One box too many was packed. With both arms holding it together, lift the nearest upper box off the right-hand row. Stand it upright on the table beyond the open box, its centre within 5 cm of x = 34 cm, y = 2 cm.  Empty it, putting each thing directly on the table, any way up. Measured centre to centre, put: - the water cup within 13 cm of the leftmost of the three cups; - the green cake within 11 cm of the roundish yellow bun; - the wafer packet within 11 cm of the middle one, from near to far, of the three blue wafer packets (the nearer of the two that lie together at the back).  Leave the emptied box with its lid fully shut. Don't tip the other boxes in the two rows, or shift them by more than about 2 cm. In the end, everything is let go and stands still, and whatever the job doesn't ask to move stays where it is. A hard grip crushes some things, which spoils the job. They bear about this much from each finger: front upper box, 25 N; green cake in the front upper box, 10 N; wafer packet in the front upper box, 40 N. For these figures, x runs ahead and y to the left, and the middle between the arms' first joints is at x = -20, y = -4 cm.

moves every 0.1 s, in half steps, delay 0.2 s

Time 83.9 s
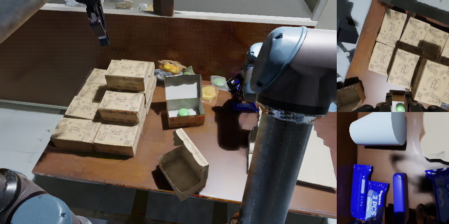C548 R581686448505594535487535407052 L455589398506600501480500598020

hold
hold
hold
hold
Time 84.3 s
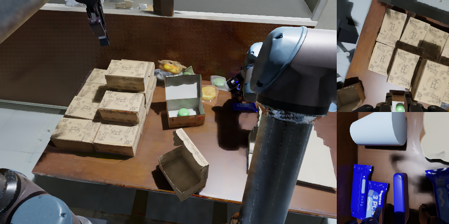C548 R581686448505594535487535407057 L455589398506600501480500598020

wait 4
R498484492
R497466484
R480434474
R466408465
R444388457
R425376455
R414370451
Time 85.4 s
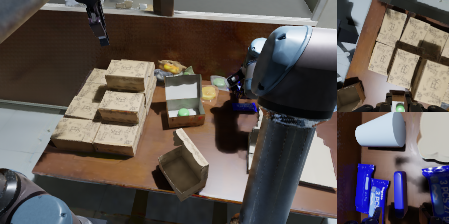C548 R580679446505594535487535407057 L455589398506600501480500598020

R407366451
R403364450
R401364450
R406366453
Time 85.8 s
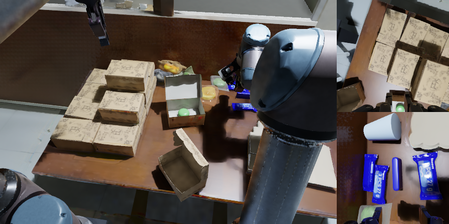C548 R570664441505594535487535407057 L455589398506600501480500598020

R410372454
R424392461
R438410469
R456438479
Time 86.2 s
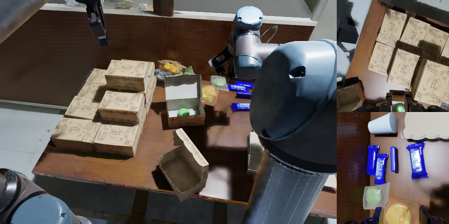C548 R559648435505594535487535407057 L455589398506600501480500598020

R473460488
R484478493
R493488495
R495494497
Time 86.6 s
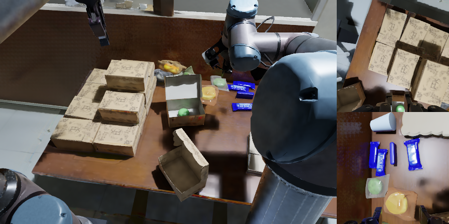C548 R553640432505594535487535407057 L455589398506600501480500598020

hold
hold
R502504502
R502504502
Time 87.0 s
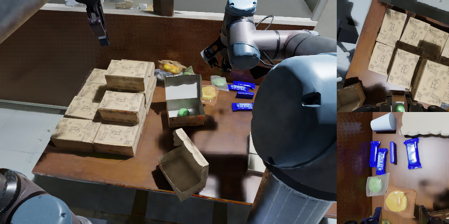C548 R552638431505594535487535407057 L455589398506600501480500598020

R502504502
R502504502
R502504502
R502504500
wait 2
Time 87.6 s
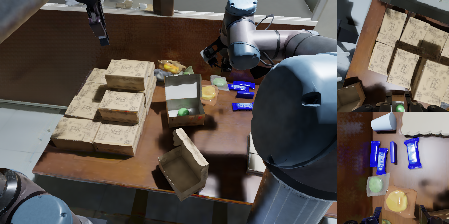C548 R552639432505593535487536407057 L455589398506600501480500598020

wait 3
R498500500500498500500
R494504499500492498500
R487508497499484496500
R480514494498474492500
R469518490497462488500
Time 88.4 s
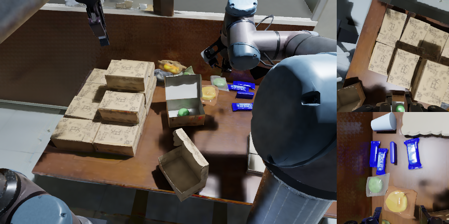C548 R552639432505594535488535407057 L455589398506600501480500598020

R461524488497450484500
R452530486496440482500
R445534483496430480500
R440538480495422477500
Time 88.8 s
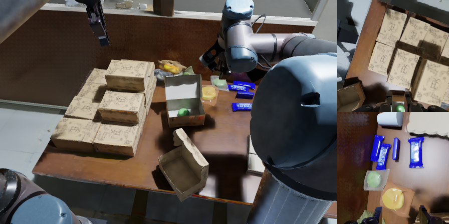C548 R549641431504594535503534406057 L455589398506600501480500598020

R435540475494416475500
R433542474494410475500
R430544470494406473500
R428546469494402473500
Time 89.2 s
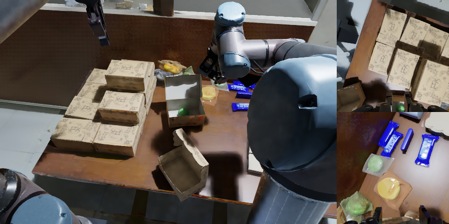C548 R542645428502594533535531411057 L455589398506600501480500598020

R427548467496400472500
R427548465496400472500
R429546464496400472500
R431544464496402474500
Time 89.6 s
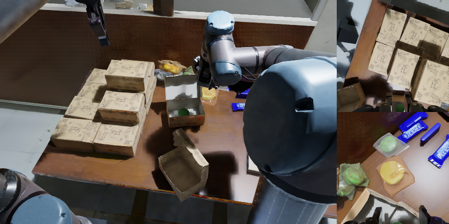C548 R534651424500595531570523432057 L455589398506600501480500598020

R435542463496406474500
R439540464497410476500
R443538465499416478500
R450534468500424482500
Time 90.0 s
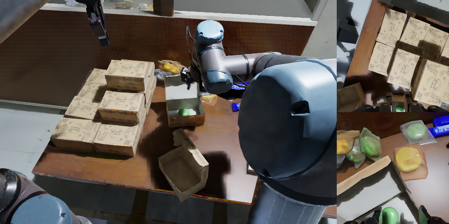C548 R525656420498596529593512466057 L455589398506600501480500598020

R455530471500434484500
R462526476499444486500
R469520480500454490500
R478516484500466492500
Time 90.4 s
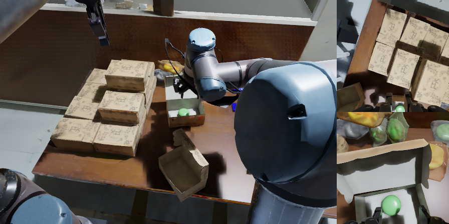C548 R519660416496596528600504498057 L455589398506600501480500598020

R486510491501478496500
R490506494500488498500
R495504497500494498500
hold
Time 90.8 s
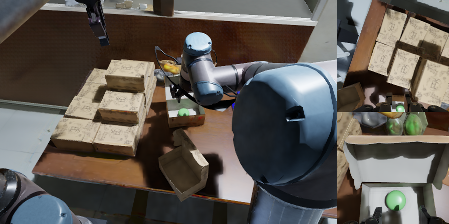C548 R516662414496596527599501514057 L455589398506600501480500598020

hold
hold
hold
hold
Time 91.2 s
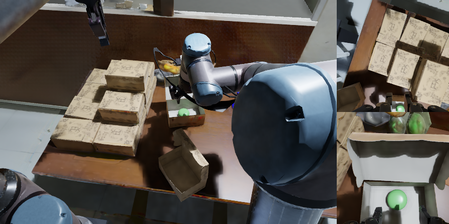C548 R516663414496596527599500516057 L455589398506600501480500598020

R500514502
R500542502
R500556502
R500552500
R500538500
R500522498
R500512498
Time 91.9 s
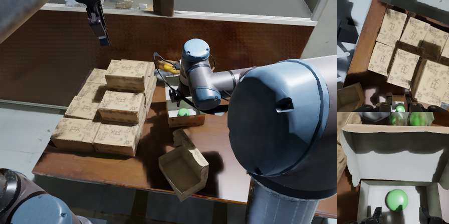C548 R516668414496596527599500516057 L455589398506600501480500598020

R500506498
hold
hold
R500496500
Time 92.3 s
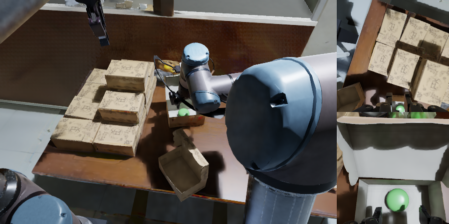C548 R516671414496596527599500516057 L455589398506600501480500598020

R500496500
R500496500
R500496500
R500494502
R500496502
hold
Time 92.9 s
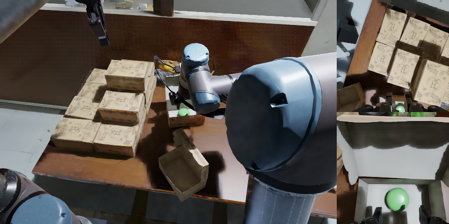C548 R516671414496596527599500516057 L455589398506600501480500598020

hold
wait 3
R497540515500502502500
R491614535499502506500
R489656541499504506500
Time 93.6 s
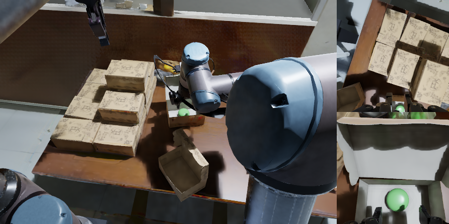C548 R516670414496596527599500516057 L455589398506600501480500598020

R489638535499504506500
R493600522
R496560511
R499532504
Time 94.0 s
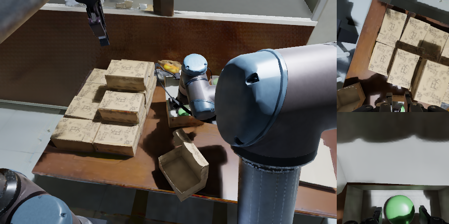C548 R515684418494596527599502515057 L455589398506600501480500598020

R500518500
R500508498
hold
hold
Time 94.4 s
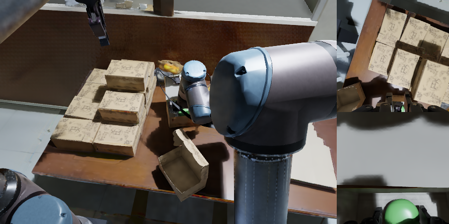C548 R514690420493596527599503514057 L455589398506600501480500598020

hold
R500496500
R500496500
R500494500
R500496502
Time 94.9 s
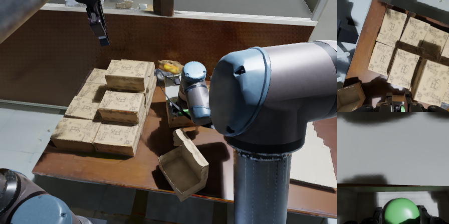C548 R514690419493596527599503514057 L455589398506600501480500598020

R500496502
hold
hold
hold
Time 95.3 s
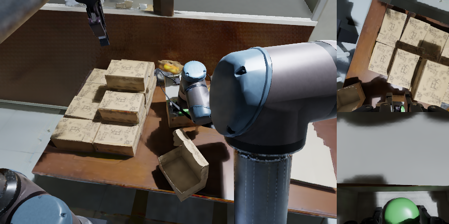C548 R514690419493596527599503514057 L455589398506600501480500598020

hold
R500502500500500500488
R500502500500500500488
R500502500500500500488
hold
R500502500500500500494
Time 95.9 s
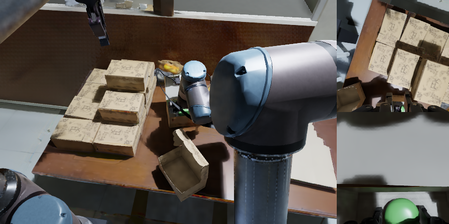C548 R514689419493596527599503514054 L455589398506600501480500598020

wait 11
R501480494
R502462489
R505426478
R506394472
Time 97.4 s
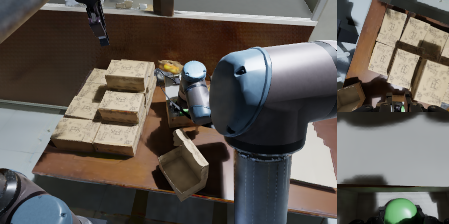C548 R514689419493596527599503514045 L455589398506600501480500598020

R517368476
R528352479
R549348500
R564346521
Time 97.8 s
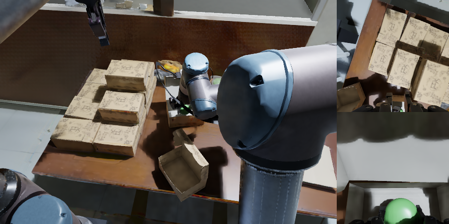C548 R515679416493596527599503514045 L455589398506600501480500598020

R578350536
R586354547
R586362549
R584368549
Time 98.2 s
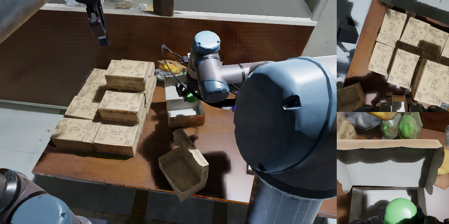C548 R522661418493596527599503514045 L455589398506600501480500598020

R573388541
R561406534
R540434524
R526456515
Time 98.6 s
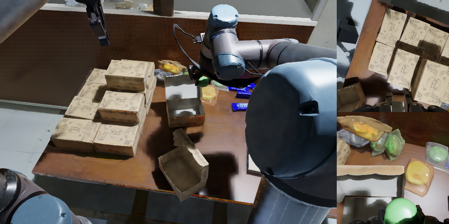C548 R532646423493596527599503514045 L455589398506600501480500598020

R512474510
R505484505
R503490503
R501492504
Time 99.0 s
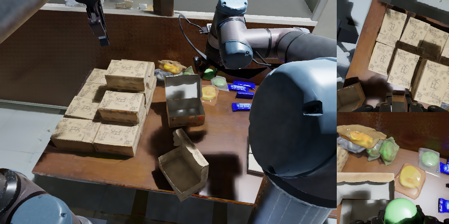C548 R536640425493596527599503514045 L455589398506600501480500598020

R500494502
R500496502
hold
hold
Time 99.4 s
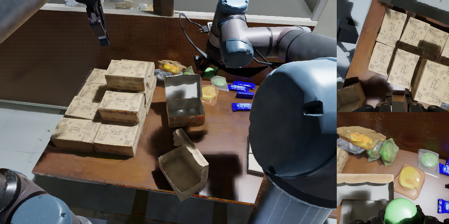C548 R537639426493596527599503514045 L455589398506600501480500598020

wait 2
R500504500498498500500
R505508503498494498500
R510518508498486498500
R516530515495476497500
R523544520493466495500
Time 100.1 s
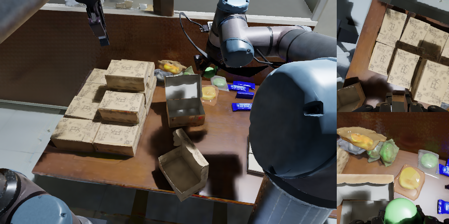C548 R537639426493596527599503515045 L455589398506600501480500598020

R530554526493458495500
R537564529492448493500
R542574534493442495500
R547582535491436496500
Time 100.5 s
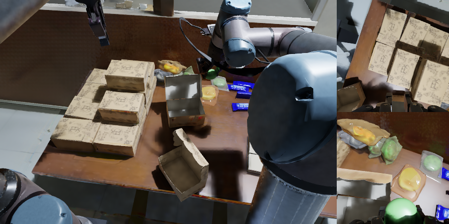C548 R539644428491597524596502527045 L455589398506600501480500598020

R551588536491430498500
R555592537494426499500
R559596534494424501500
R561598534497424503500
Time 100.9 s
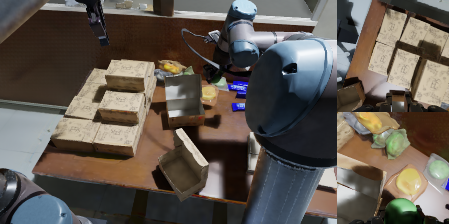C548 R545653432488598518586501551045 L455589398506600501480500598020

R560598532497424505500
R559596528499426506500
R557592526501430506500
R554586523502434508500
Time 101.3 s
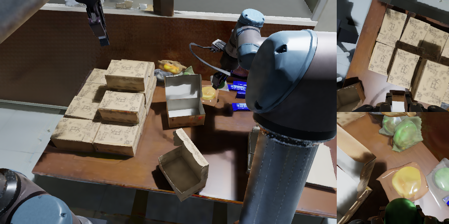C548 R552664437482598511565503576045 L455589398506600501480500598020

R551580519504440507500
R546572514504446507500
R539562512504454507500
R530552508504464507500
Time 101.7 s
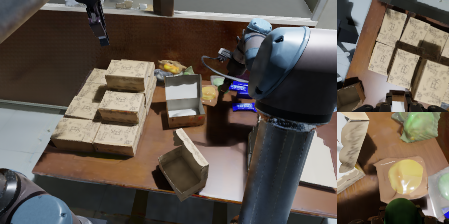C548 R558674440477597507541504591045 L455589398506600501480500598020

R522538505501474506500
R515526503501484504500
R509516502500490502500
R504510501
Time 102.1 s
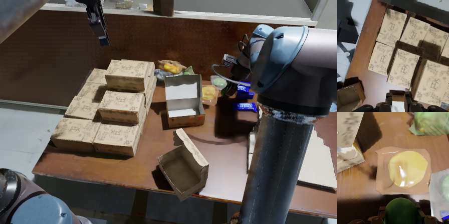C548 R562680441473596504526503597045 L455589398506600501480500598020

R502506500
R500506500
R500504498
R500504498
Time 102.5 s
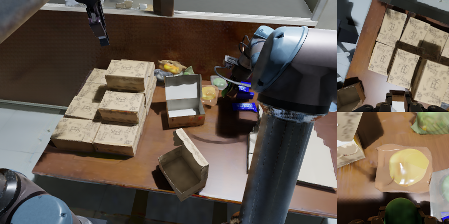C548 R563681441473596504523503597045 L455589398506600501480500598020

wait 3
R500520500
R500552500
R500568500
R500560500
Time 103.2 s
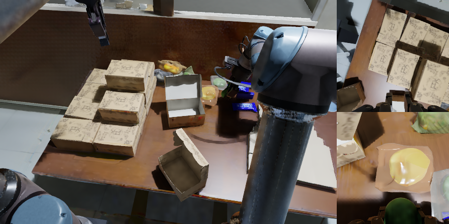C548 R563682441473596503522503597045 L455589398506600501480500598020

R500542500
R500524500
R500512500
R500504500
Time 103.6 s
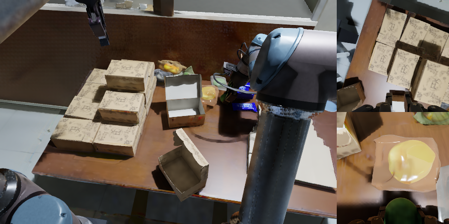C548 R563689441473596503522503597045 L455589398506600501480500598020

hold
hold
hold
hold
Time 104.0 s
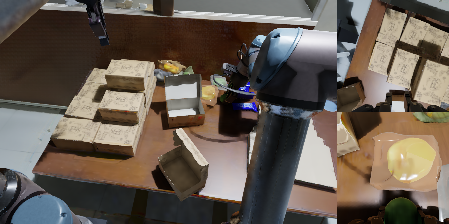C548 R563691441473596504523503597045 L455589398506600501480500598020

R500498498498500500512
R500498498498500500512
R500498498498500500512
R500498498498500500512
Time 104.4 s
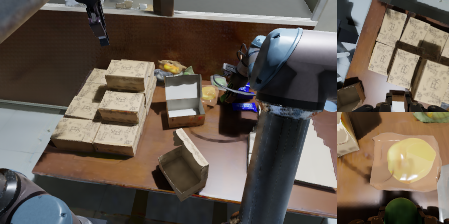C548 R563691441473596504523503597045 L455589398506600501480500598020

R500498498500500500506
R500500500
hold
R500498498
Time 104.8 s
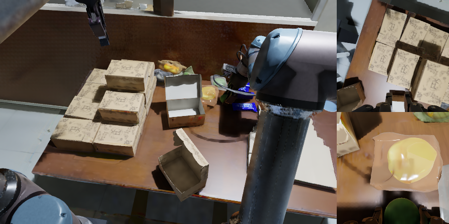C548 R563691441472596503523503597057 L455589398506600501480500598020

R500496498
R501486494
R500476492
R500474490
R501474494
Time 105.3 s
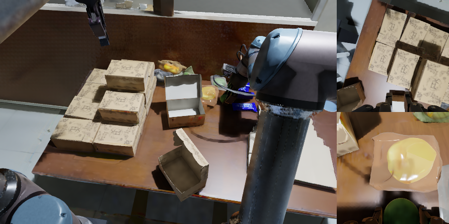C548 R563691441472596504523503597057 L455589398506600501480500598020

R502476498
R502482500
R502486500
R502486500
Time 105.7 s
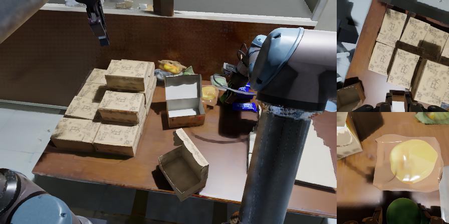C548 R563689440472596503523503597057 L455589398506600501480500598020

R502488502
R502490502
R500494502
hold
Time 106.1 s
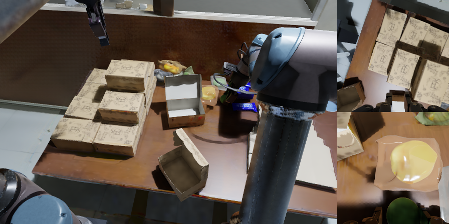C548 R563688440472596503523503597057 L455589398506600501480500598020

hold
hold
hold
hold
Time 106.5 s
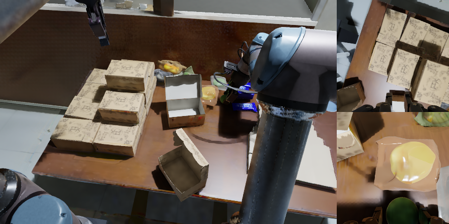C548 R563687440472596503523503597057 L455589398506600501480500598020

R506480499
R512458497
R510428498498506500500
R508404500498512498500
R494402501495528495500
R482408504492540493500
R466414505492552490500
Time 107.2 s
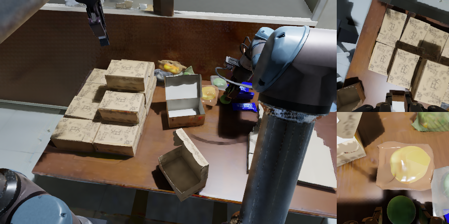C548 R564680440473596504525503597057 L455589398506600501480500598020

R456418506492558490500
R450420507489562488500
R448420507489564488500
R446420508489564488500
